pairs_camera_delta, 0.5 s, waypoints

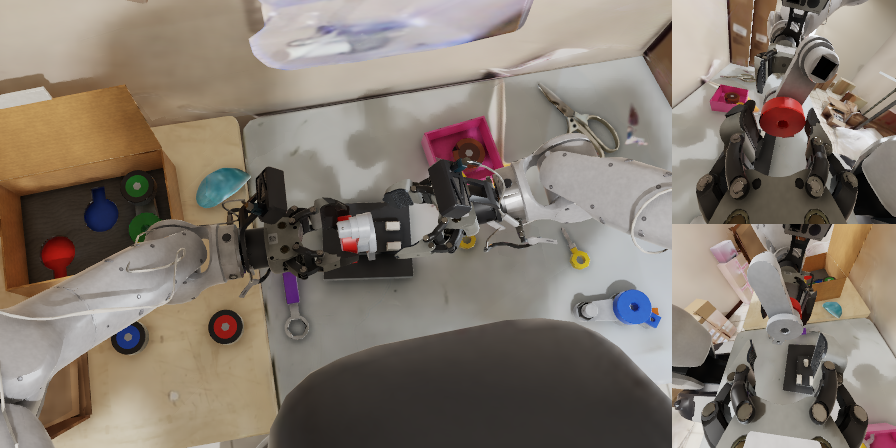R 79 3 899, -94 26 20, -17 -90 39, 79. L 17 16 903, 99 -15 3, 14 82 -55, 61. Camera 1088, 0 -23 -97

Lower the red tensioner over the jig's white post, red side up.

R: position x=+28 y=-6 z=+3 rotation rx=+0.0 ry=+0.5 rz=-0.5 grip=-24 | L: position x=-17 y=+2 z=+1 rotation rx=-1.9 ry=-1.4 rz=+0.4 grip=-41
